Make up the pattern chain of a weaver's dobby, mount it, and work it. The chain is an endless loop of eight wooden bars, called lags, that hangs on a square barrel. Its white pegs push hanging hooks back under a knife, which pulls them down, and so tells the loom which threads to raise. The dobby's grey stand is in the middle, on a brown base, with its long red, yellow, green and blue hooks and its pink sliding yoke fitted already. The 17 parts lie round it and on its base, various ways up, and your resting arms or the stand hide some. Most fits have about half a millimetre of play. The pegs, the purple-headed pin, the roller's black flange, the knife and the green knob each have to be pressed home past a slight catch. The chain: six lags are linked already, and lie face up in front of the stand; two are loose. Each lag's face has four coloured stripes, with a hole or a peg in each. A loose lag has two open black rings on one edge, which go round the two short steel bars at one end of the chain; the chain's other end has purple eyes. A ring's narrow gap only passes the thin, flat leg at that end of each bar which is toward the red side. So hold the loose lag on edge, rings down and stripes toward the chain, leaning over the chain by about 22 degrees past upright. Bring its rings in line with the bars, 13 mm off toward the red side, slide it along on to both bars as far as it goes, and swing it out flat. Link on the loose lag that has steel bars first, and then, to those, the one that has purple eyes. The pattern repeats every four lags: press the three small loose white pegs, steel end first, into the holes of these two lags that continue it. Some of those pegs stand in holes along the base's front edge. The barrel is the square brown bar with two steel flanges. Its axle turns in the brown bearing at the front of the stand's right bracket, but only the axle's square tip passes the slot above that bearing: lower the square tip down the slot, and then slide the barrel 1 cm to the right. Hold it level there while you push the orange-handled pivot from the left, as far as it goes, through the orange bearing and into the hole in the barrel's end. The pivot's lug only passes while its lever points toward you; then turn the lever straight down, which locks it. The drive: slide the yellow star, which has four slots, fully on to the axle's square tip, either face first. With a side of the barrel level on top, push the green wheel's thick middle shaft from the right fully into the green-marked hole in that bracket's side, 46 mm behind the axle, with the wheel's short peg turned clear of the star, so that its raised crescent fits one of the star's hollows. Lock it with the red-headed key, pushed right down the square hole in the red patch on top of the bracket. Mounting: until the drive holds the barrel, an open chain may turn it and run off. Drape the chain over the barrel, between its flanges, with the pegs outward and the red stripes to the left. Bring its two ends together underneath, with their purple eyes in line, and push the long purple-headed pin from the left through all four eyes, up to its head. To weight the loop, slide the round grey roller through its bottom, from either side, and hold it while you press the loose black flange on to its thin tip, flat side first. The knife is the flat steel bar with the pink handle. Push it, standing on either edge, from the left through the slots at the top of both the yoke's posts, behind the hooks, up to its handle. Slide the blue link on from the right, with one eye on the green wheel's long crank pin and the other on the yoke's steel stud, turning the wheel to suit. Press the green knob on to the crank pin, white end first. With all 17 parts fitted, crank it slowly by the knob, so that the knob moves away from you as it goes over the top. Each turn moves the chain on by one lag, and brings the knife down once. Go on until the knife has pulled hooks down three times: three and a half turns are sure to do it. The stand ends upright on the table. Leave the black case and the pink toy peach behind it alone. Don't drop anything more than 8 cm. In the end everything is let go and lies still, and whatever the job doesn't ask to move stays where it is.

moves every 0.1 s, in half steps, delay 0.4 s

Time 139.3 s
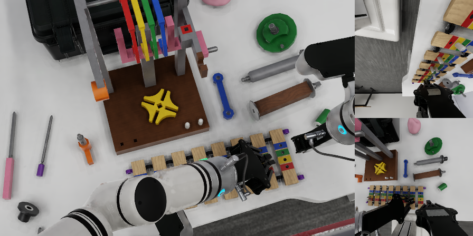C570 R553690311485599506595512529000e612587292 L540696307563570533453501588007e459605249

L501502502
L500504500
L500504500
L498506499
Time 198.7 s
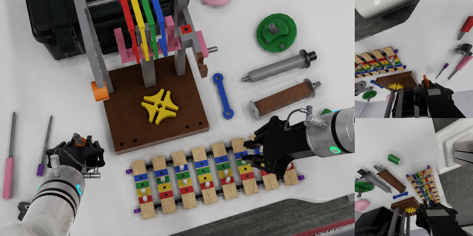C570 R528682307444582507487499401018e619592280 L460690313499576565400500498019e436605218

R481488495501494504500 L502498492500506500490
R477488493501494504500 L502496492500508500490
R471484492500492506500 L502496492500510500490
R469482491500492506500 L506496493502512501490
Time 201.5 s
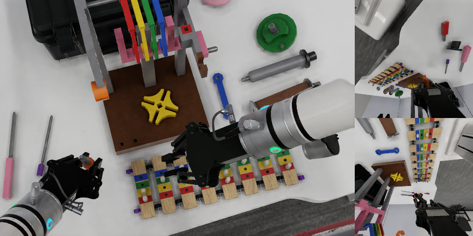C570 R496664296427567489519505402018e606595289 L466685303528573563408501540019e420591217

R476486495501494504500 L502498494502508501490
R473482494502494507500 L500498492502510501490
R473482492502492507500e483510495 L500496492502510501490
R473484492502492507500e483512495 L500496492500510500490
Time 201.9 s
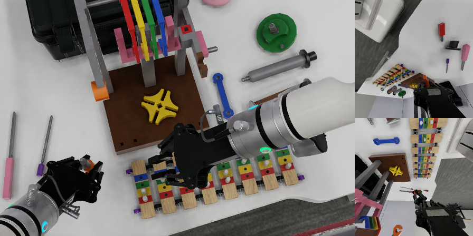C570 R492662294425565487523507403018e603595289 L466685302532572561411501545019e418589218

R472484490500494506500 L502498492500510500490
R472484488500494506500 L502498494502510501490
R471482492502494507500 L502498492502510501490
R483488495501496504500 L499498496502506501490
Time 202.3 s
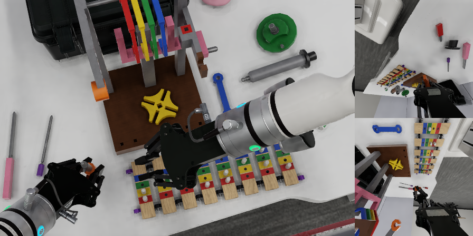C570 R487659293423562484527510404018e600596290 L467684301536571560414501551019e417587218

R483488495501494504500 L499494496502508499490
R479486494502494507500 L502492494504510499490
R471482492502494507500 L502492494506512500490
R472482490500494506500 L504490495504512499490
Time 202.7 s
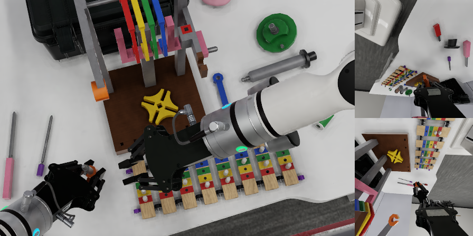C570 R482657291422559482531512406018e597597290 L468684299540571558417500556019e416586219

R471480492502492507500 L502490494504512499490
R474484490500492506500 L502490494506512500490
R485490496 L506486493509518498490
R494496498 L507482491509522496490
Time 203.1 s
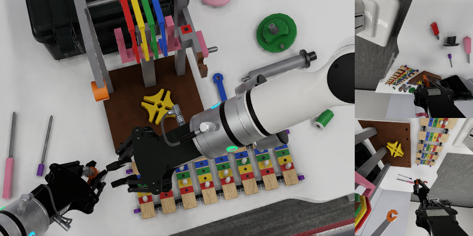C570 R478654290420557479534514407018e594598290 L469682298545568557422499562019e415585219

L507482491509522496490
L506482493509520498490
R498496499 L504484493509518498490
R498496499 L504484495509516498490
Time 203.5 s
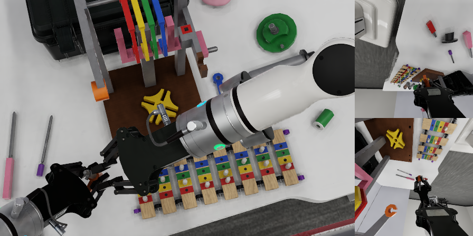C570 R475652289419554476537515408018e591598291 L470679297552565555429497570019e415584219

L504488493507516498490
L505490497505512497490
L504492499504510499490
L507490496506510500490
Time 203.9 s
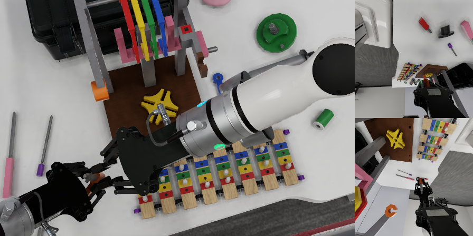C570 R475652289419554476537515409018e591598291 L472676295561561551439493579019e414583220

L505490495507510498490
L503492497505510497490
L503494497502508499490
L507492498504508499490
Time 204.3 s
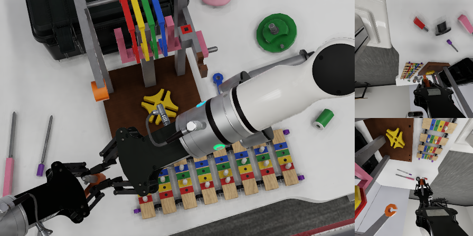C570 R474652288419554476538515409018e591598291 L473674294566558548446491584019e415583222

L505494497504508499490
L502496499502506499490
L502496499
L502496499502506499490
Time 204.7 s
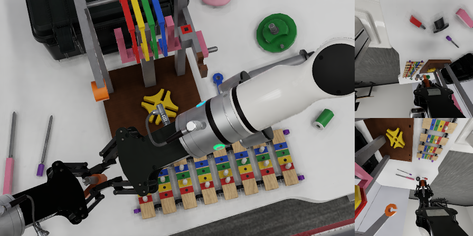C570 R474652289419554476538515409018e591598291 L473672294569556546451489587019e415584223

L502494499502508499490
L504494499504506499490
L505494497504506499490
L503496497502506499490
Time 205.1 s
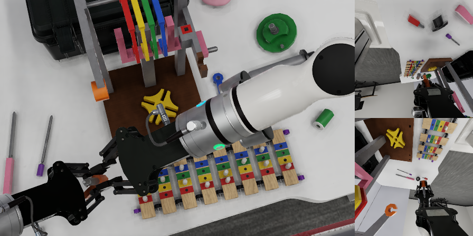C570 R474652289419554476538515409018e591598291 L474671293571554544455488588019e415584224

L502496499502506501490
L505494497502506499490
L505494497502508499490
L502496499
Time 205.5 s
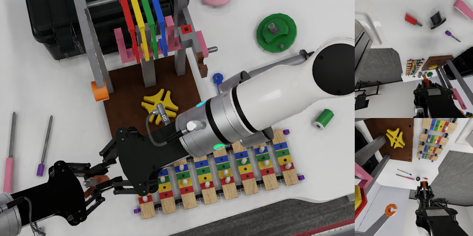C570 R474652289419554476538515409018e591598291 L474670293574553542459486590019e415584225

hold
hold
hold
hold
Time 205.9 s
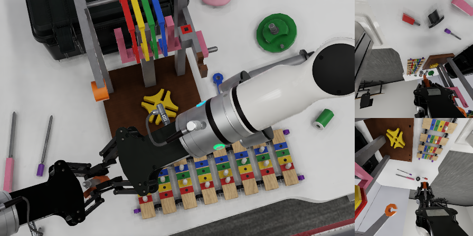C570 R474652289419554476538515409018e591598291 L475669292576552540462485591019e416585226

R494504500
R490508499
R487508496
R487506494
R487506494
R489506495
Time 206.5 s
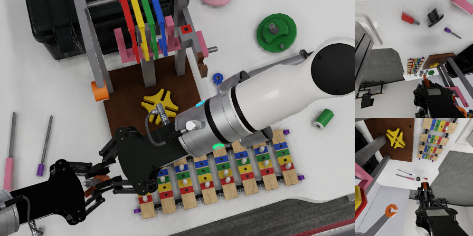C570 R474652289419554476537515409018e590598291 L475669292576552540463485592019e416584227

R493506496
R493506496500498500500
R493506496
R493502496
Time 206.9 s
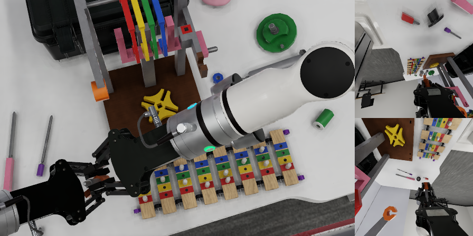C570 R472653288419554476537515408018e588599291 L475669292576552540463485592019e416584227

R493502496e493494509
R495504496e493492509
R496504499
R496504501
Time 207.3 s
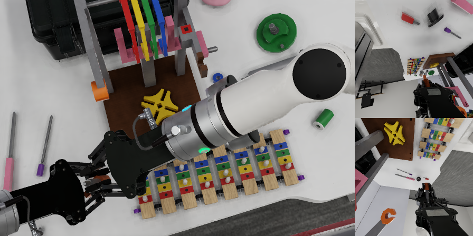C570 R470654288419554476538515409018e586599291 L475669292576552540463485592019e416584227

R495504496
R495504495
R495504496
R495504496
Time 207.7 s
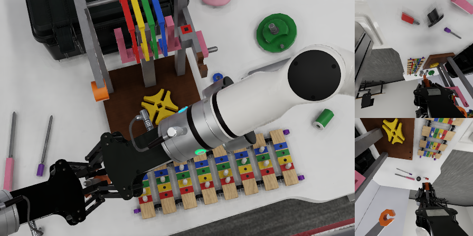C570 R469655288419554476538515409019e585598292 L475669292576552540463485592019e416584227

R493504496
R495504496e492494508
R495502496e495492509
hold
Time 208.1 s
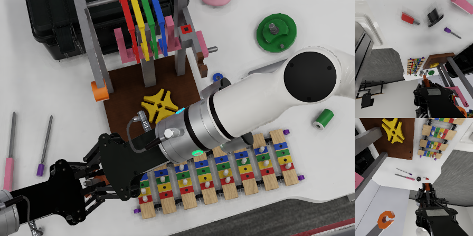C570 R468656288420554476538515409019e584598291 L475669292576552540463485592019e416584227

hold
hold
hold
R502502501498498499481
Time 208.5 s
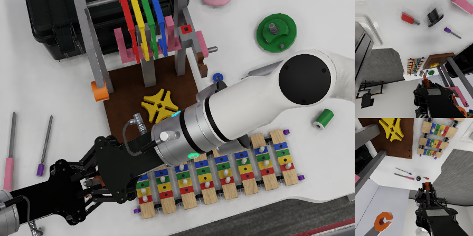C570 R467656287419554475538515409019e583597292 L475669292576552540463485592019e416584227

R502502501498498499481
R498500499498500501490
R498498499499502502494
R498498499500502500494
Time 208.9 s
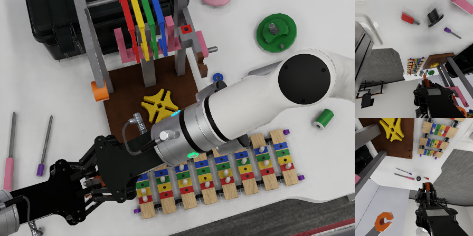C570 R467656287420554475538515409014e583597292 L475669292576552540463485592019e416584227

R500498500500502500494
hold
hold
hold
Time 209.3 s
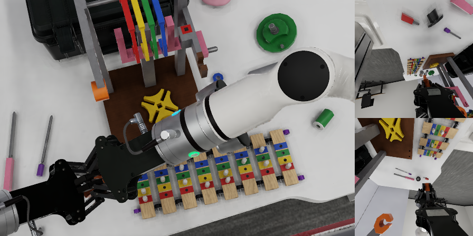C570 R468656287420554475539515409006e583598292 L475669292576552539463484592019e416584227

hold
L500500500500500500514
L500500500500500500510
L500500500500500500508
hold
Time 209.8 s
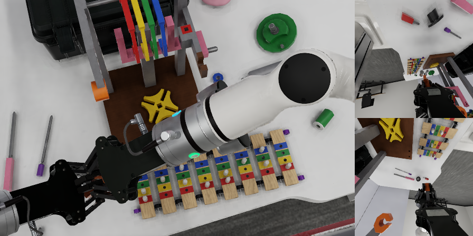C570 R468656287420554475538515409007e583597292 L475669292576552539463484592019e416584227

hold
hold
hold
hold
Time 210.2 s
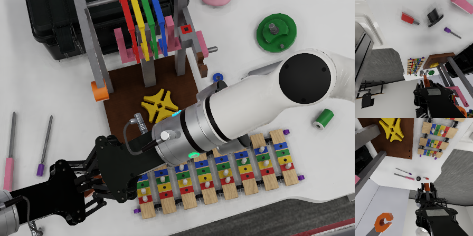C570 R467656287419554475538515409007e583598292 L475669292576552539463484592028e415584226

hold
hold
L484490491
L468478483
L454472479
L454470479
L470482487
L488494497
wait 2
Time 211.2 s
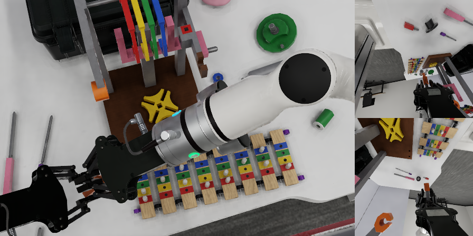C570 R467656287419554475538515409007e583598292 L469665289576552539463485592028e413581224

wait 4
R506500493510494503494
R511500489521488508494
R519502485528484510494
R521502483530484511494
R524502482532484511494 L502498501490494497527
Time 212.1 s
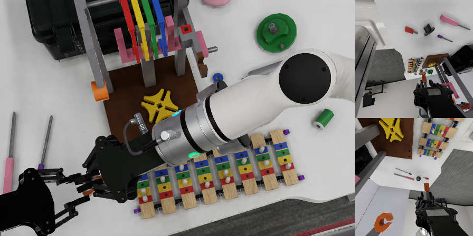C570 R468656287419554475539516409007e584598292 L467663288576552539463485592028e412579223

R523502484532484511494 L506498502479490494527
R523502484532484511494 L508498500471488494517
R522500481532484511494 L508496502469488493500
R522502481532486511494 L508496502469488491500
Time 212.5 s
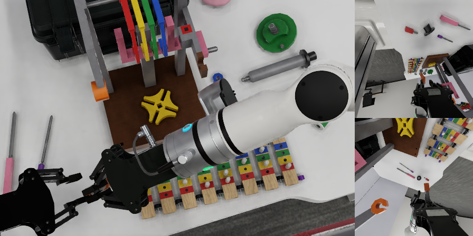C570 R471656283418553476547536419007e589599290 L467663288576552539462486592033e412579223

R522502481532486511494 L507498504467486491500
R524502482533484509494 L507498504467486493500
R522500481533484509494 L507496504469488493500
R521500483532486511494 L508496502469486493500
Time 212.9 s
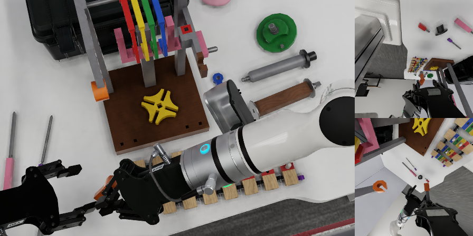C570 R475656279417551479551558436007e595600287 L468663288576555535453508588054e411575226

R522500481532486511494 L508496502467486493500
R523502484531486509494 L508498502468486495500e501494513
R521502485533486509494 L509496505468486495500e502496509
R518510497533486509494 L510498501470486496500
